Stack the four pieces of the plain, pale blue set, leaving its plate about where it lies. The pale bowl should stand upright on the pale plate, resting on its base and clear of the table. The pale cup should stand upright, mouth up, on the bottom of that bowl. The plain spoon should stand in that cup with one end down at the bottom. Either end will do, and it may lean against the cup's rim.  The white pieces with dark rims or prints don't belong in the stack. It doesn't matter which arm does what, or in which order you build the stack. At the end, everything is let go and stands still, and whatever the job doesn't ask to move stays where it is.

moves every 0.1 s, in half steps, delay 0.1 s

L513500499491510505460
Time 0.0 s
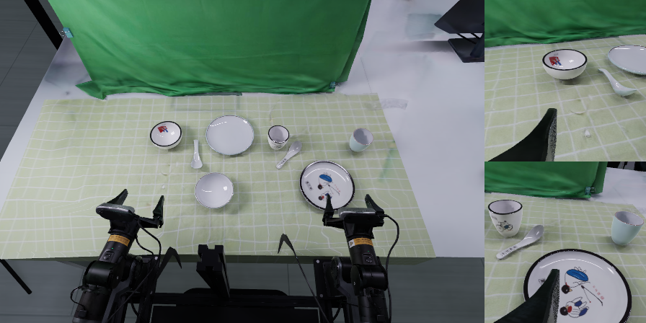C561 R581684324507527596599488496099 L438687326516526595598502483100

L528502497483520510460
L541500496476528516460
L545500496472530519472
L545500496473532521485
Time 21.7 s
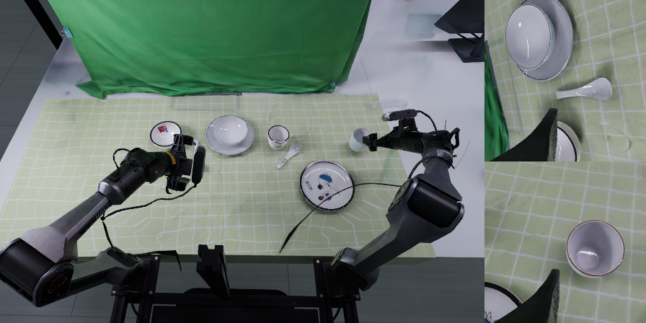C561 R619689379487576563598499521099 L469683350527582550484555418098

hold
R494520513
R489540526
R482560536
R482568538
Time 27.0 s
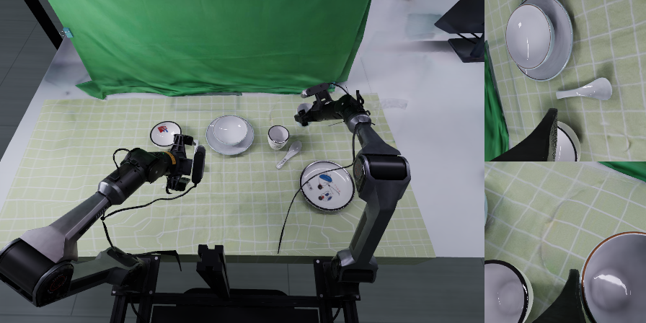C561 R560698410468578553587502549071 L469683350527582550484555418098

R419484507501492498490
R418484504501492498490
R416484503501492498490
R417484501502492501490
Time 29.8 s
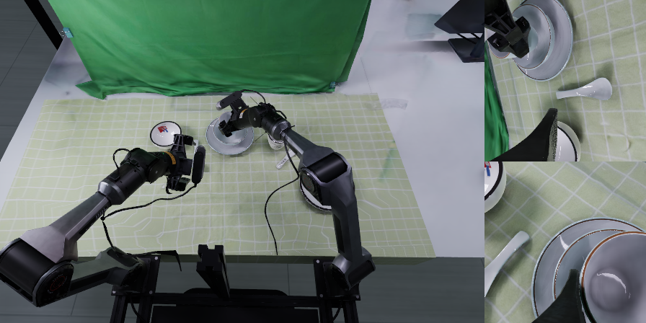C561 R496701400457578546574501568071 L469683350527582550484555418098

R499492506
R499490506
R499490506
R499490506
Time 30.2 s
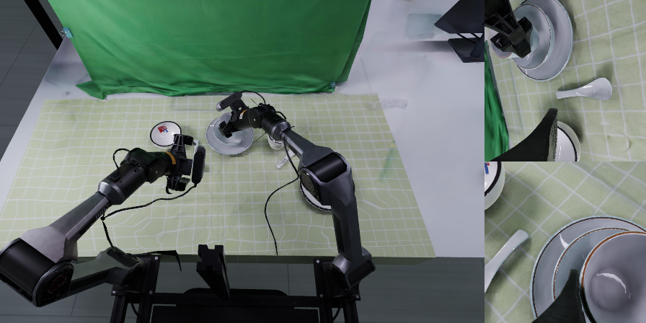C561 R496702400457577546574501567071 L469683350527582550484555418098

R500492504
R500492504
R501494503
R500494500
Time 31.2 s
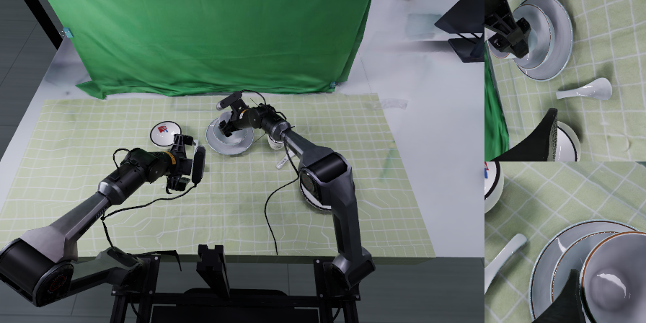C561 R496701401456576548574500567071 L469683350527582550484555418098

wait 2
R502508501
R502516501
R504522500
R504526500
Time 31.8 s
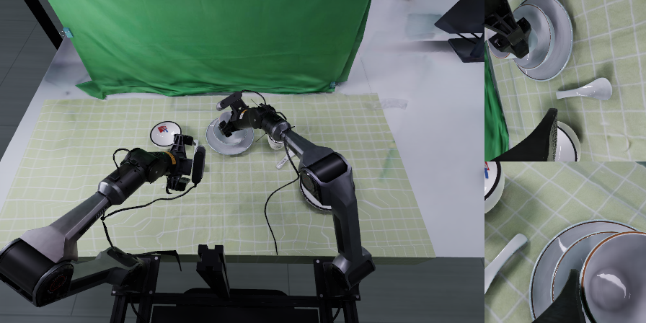C561 R495702401456576548574500567071 L469683350527582550484555418098

R502524501
R504524502
R506526502
R506530501
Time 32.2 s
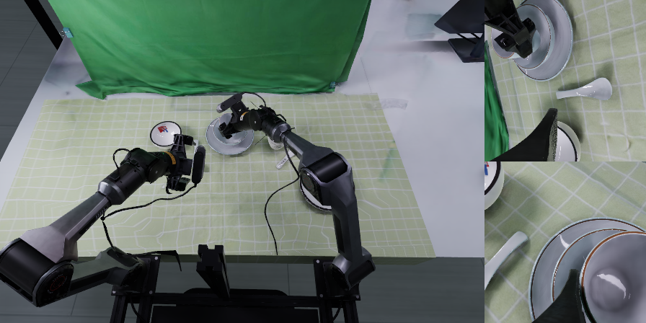C561 R495703400455576548574500568071 L469683350527582550484555418098

R506526501
R507522503
R507518503498502499522
R507518503498502499522
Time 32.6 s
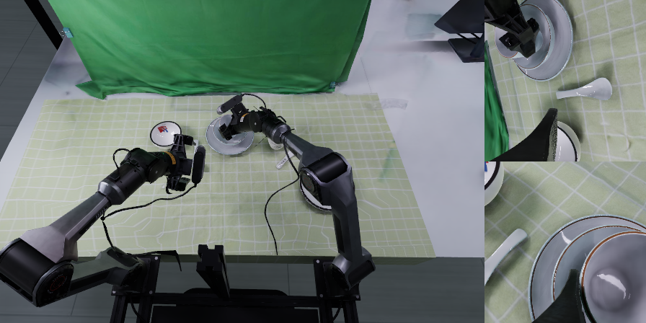C561 R495704400455575548573500568074 L469683350527582550484555418098

R506518502498502499518
R506520501
R507520499
R505518498
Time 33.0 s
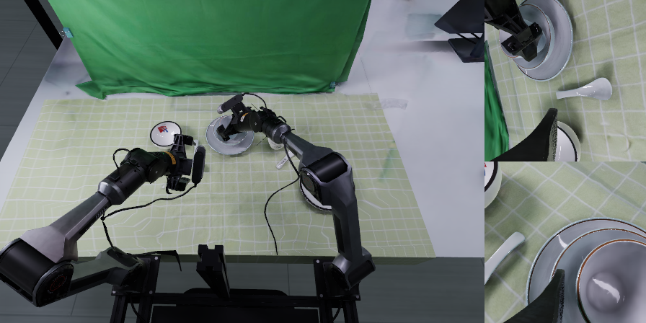C561 R496704401455575549574500567092 L469683350527582550484555418098

R503514497
R501508498
hold
hold
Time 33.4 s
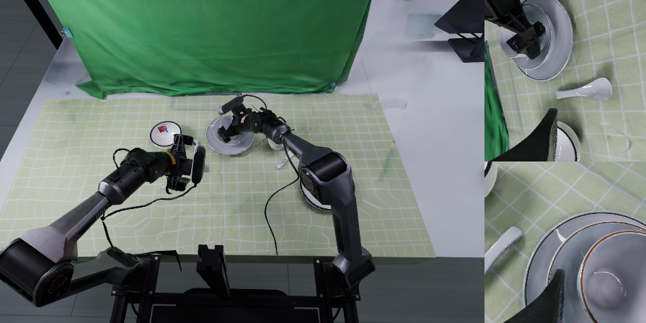C561 R496706401456576548574501567092 L469683350527582550484555418098

hold
hold
R506478492 L500502504493488495462
R513456486 L500504511487478490462
R522434475 L499508517482468486476
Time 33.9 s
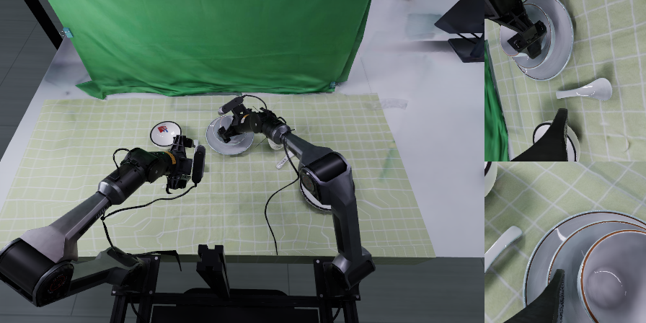C561 R497705400456576548574501567092 L469682351527582550488555417065

R527416468 L497512516478464484495
R524430473 L498512510481472488500
R530440465506502496507 L499512508483472488500
R539448456511502496507 L498514510481470488500
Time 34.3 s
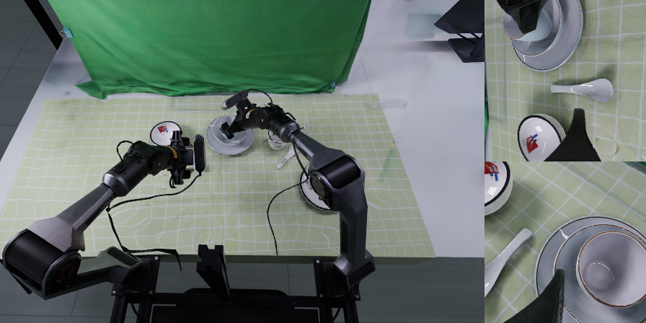C561 R500694396455575549574501567095 L469683354525584548506548412060

R535456458512502497500 L498512510483474488500
R536454457520502500500 L496512509483472488500
R539456449525502502500 L498512510483470488500
R536464452523502501500 L499512508485472489500
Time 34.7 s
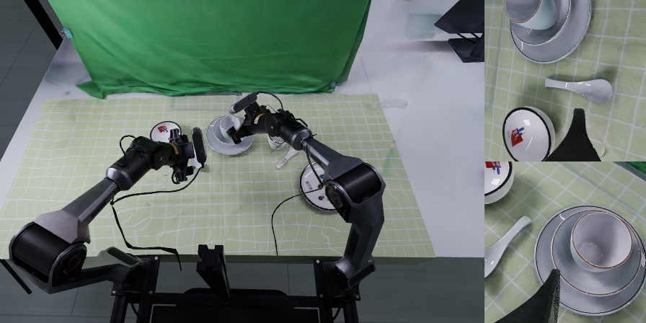C561 R508688388457572555576496565098 L468685356523586545523540411060

R531466448523500501500 L498512510485472489500
R534466441526500500500 L495514511483470488500
R531470442523498501500 L496512509482472490500
R533472438524498504500 L498512510482472490500
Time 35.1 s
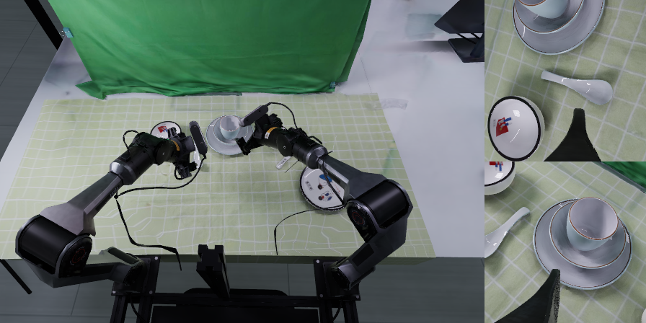C561 R515684378458566563576488564098 L468686358522588543539533414060

R535476434524496504500 L499514508482472490500
R533480434524496504500 L499514508485472489500
R532482431524494504500 L496514509485470489500
R533486429525494507500 L496514509483468488500
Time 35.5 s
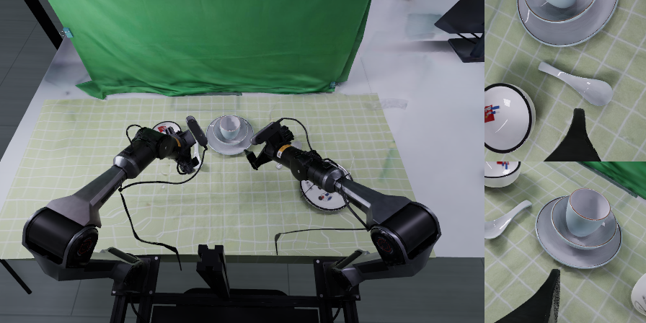C561 R521683367456557569576483563098 L468688360520589540553525419060

R528488434524492506500 L498512510485470489500
R523490440519492506500 L498516510483466488500
R517490444517492505500 L497516512481462488500
R509490463513494506500 L496518514480458487500
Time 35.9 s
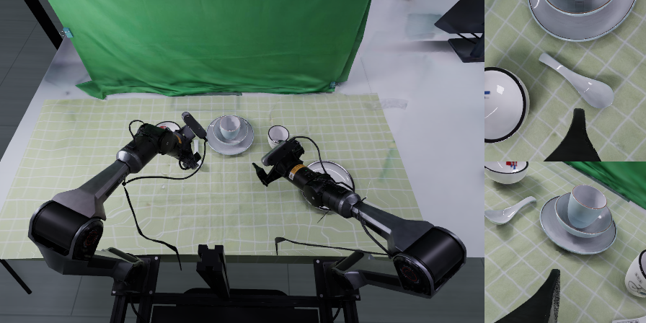C561 R527683356453549573574478563098 L467689363519591537568515428060

R502490481509496504500 L494520515478456486500
R496488494506498502500 L494520515478456486500
R494490498 L494520513480456487500
R494490498 L494520513480456487500
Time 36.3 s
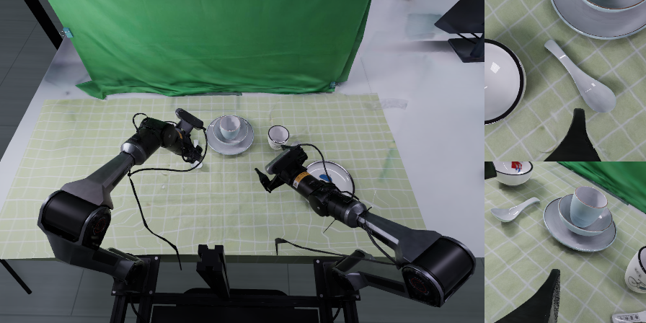C561 R527682354452547574574477563098 L466692366517593533584503446060

R496490498 L494520513480456487500
R496492498 L494520513479456489500
R498494499 L494522513479456489500
L494522513481454490500
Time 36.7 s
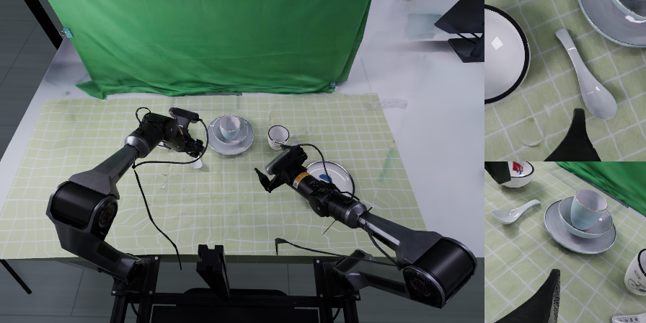C561 R527681354451546574574476563098 L465695369516595528594494468060

L493522512481456490500
L495514507485468494500
L496514505487474494500
L496514505487474494500
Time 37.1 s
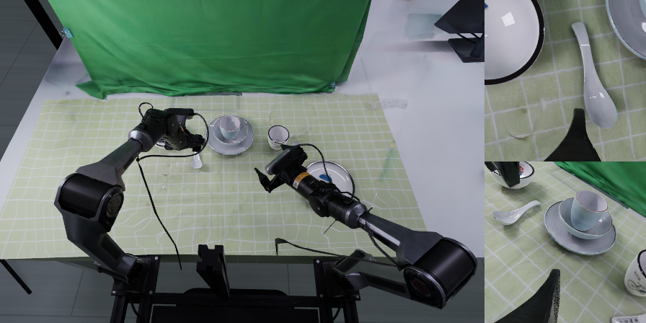C561 R527681354451546574574476563098 L465697371515596524598488488060

L496516505485472494500
L495516507485470494500
L495516507485470494500
L497512503489474495500
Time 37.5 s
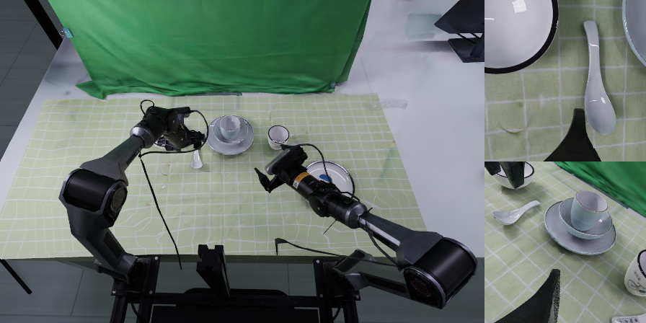C561 R527681354451546574574476563098 L464700373515597521599484504060

L496508498493484497500
L499506497494492499500
L499504497
L500504496
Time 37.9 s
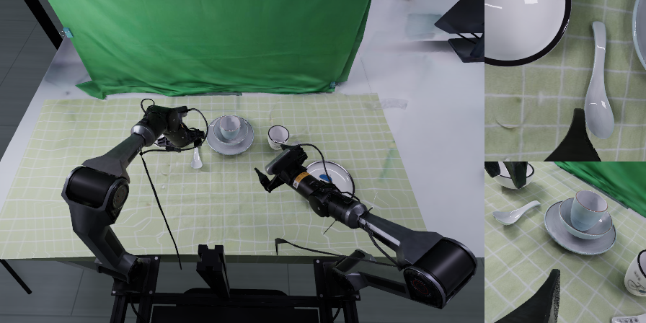C561 R527681354451546574574476563098 L464700373515597520598483511060

L498504495
L500504496
hold
hold
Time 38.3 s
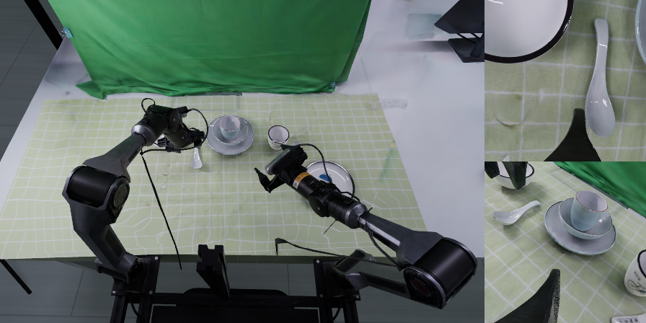C561 R527681354451546574574476563098 L464701373514597519598483512060

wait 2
L506516492
L513534484
L520554474
L524560469
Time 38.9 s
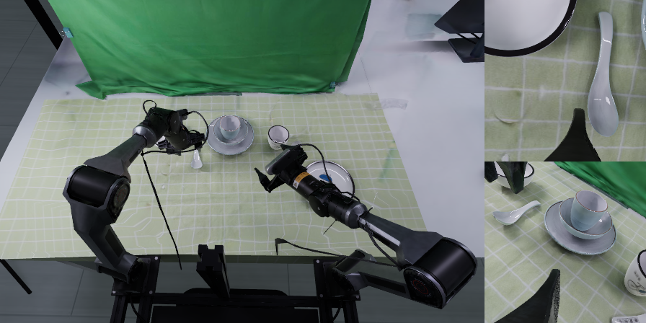C561 R527681354451546574574476563098 L465705370514597518598484513060

L522552475
L515546485
L510542491
L506538496
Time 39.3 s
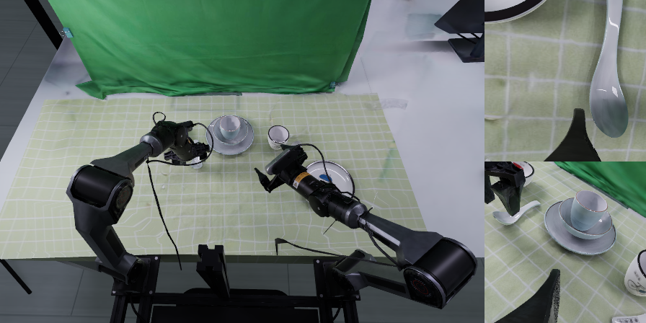C561 R527681354451546574574476563098 L467712367514597518598483513060

L506530496
L505524498
L504522500
L504522500
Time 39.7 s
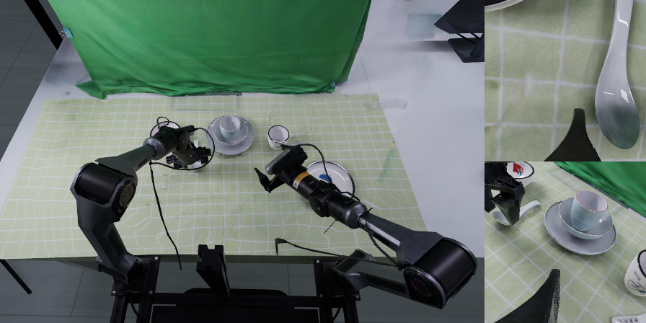C561 R527681354451546574574476563098 L468716366514597518598484513060

L503524499
L503522499
L503518499
L503512499
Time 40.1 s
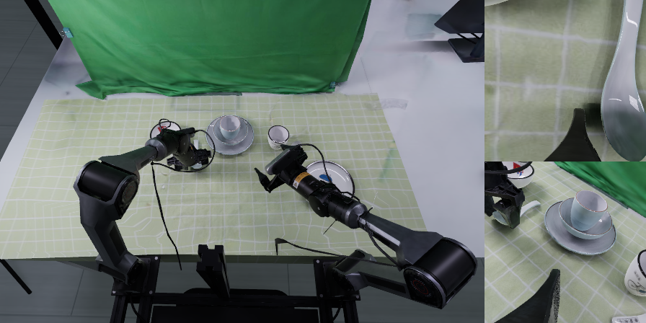C561 R527681354451546574574476563098 L468719367514597518598484513060

L503508497
L503506497
L503504497
L503504497
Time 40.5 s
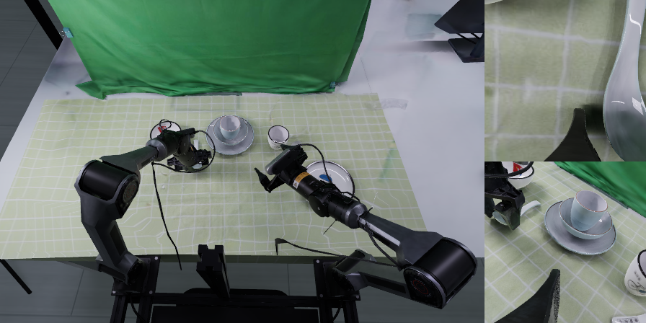C561 R527681354451546574574476563098 L468720367514597518598484513060

L503504497
L503504497
hold
hold
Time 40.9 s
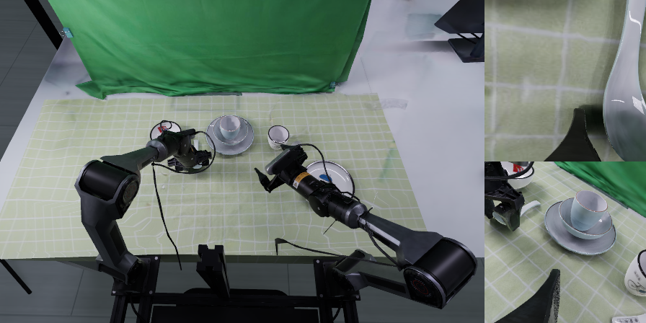C561 R527681354451546574574476563098 L468720366514597519598484513060

hold
hold
L500500500500500500460
L500500500500500500460
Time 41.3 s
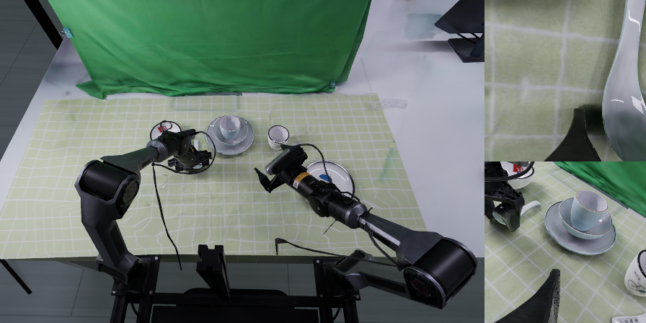C561 R527681354451546574574476563098 L468720366514597519598483512045

L500500500500500500460
L500500500500500500463
L500500500500500500463
L500500500500500500463
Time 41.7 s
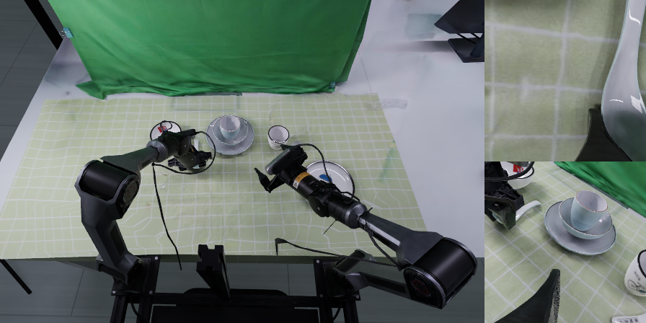C561 R527681354451546574574476563098 L468720366514597519598483513038

L501476503501498498490
L503452503499494497490
L515430511498484490490
L525416522497472481490
L532426527495464476490
L535440530494460473490
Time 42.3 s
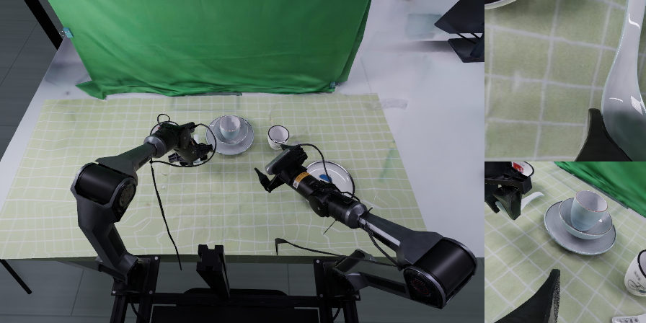C561 R527681354451546574574476563098 L472711369519596519595477523038

L534450532492458473490
L534458532490458472490
L532462533488458471490
L532462533487458470490
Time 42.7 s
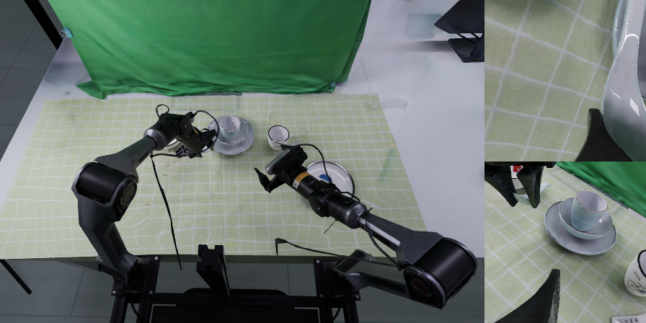C561 R527681354451546574574476563098 L478704374529593521583465544038

L532460533487460470490
L534458532487462470490
L534456532485462470490
L534454532483462469490
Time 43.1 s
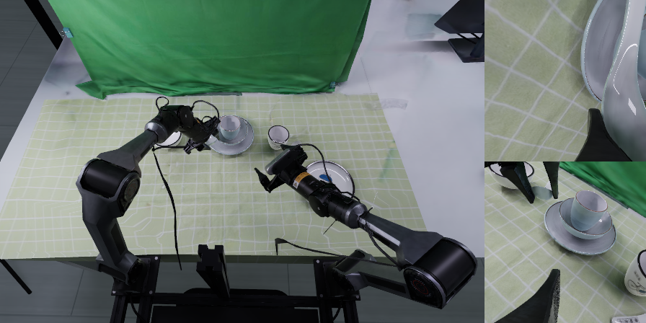C561 R527681354451546574574476563098 L484698379539589522565456562038

L532450531484464467490
L532450531484466467490
L533448529482466466490
L533446529482468466490
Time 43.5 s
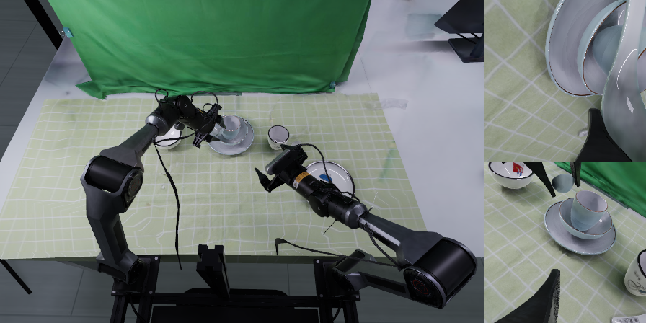C561 R527681354451546574574476563098 L491692385550584524543453577038

L532444527480468465490
L531442529480470465490
L530438526478472465490
L530436526478472465490
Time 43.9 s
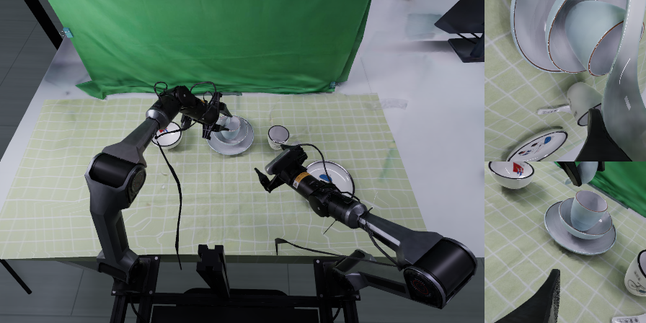C561 R527681354451546574574476563098 L497684390560576526520455587038

L529434523476474464490
L527432523477476462490
L526432520475478461490
L524430519475478461490
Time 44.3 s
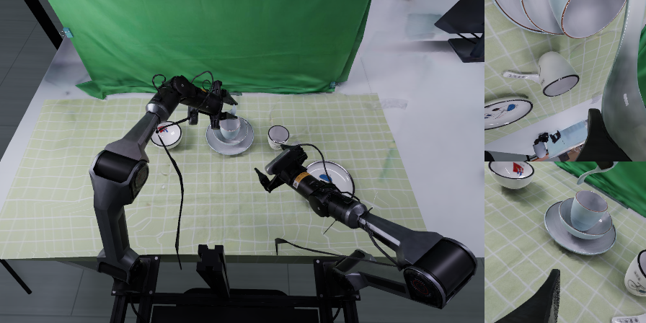C561 R527681354451546574574476563098 L502675394570566527498464593038

L520452513477484466490
L515474511482488475490
L508490506487494484490
L503492503493496491490
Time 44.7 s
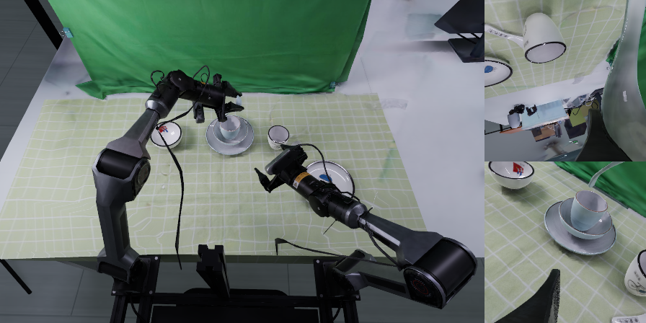C561 R527681354451546574574476563098 L505671396577558526486475596038

L498488504498498495490
L497486503
L497488503
L495488502
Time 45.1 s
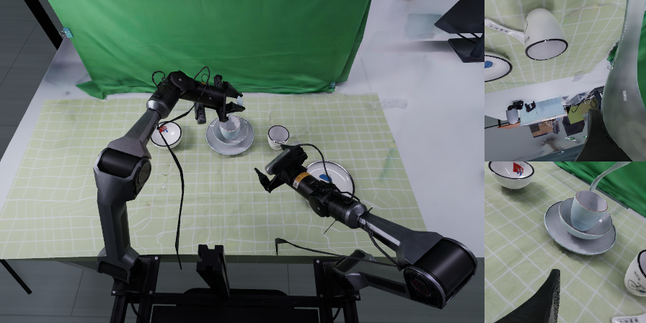C561 R527681354451546574574476563098 L506671396578557526485476596038

L497488503
L497490501
L499494497
L502498496
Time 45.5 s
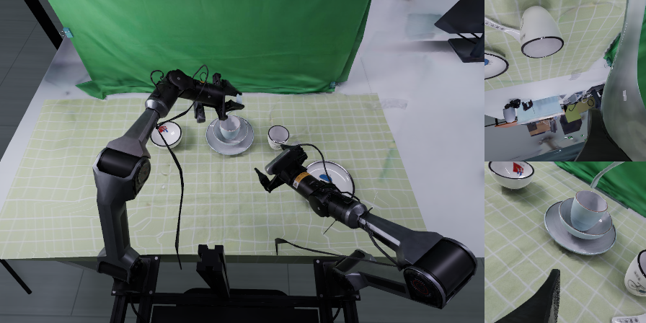C561 R527681354451546574574476563098 L505670397578557527484476596038

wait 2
L502520496
L503540497
L504562495
L502568501
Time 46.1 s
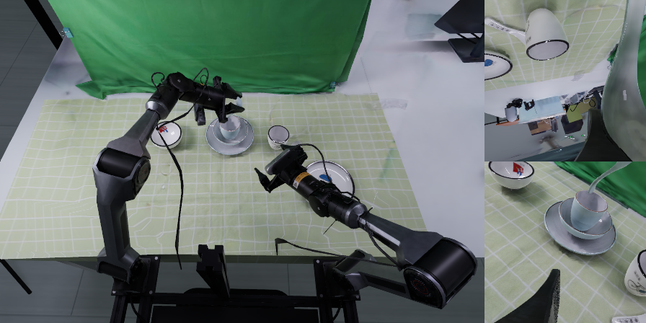C561 R527681354451546574574476563098 L505674396578557525485478596038

L499554502
L501548503
L500546504
L500538504
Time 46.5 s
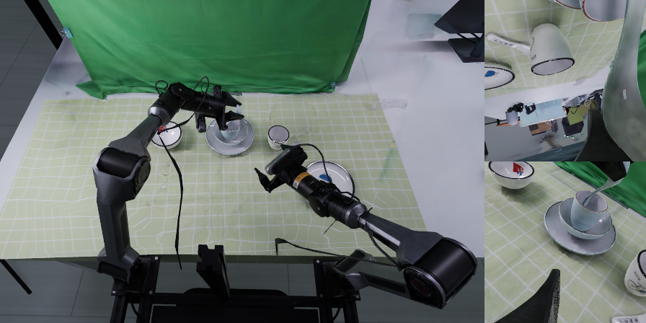C561 R527681354451546574574476563098 L505681395579556526484477596038

L500538504
L501534503
L501534503
L499528502
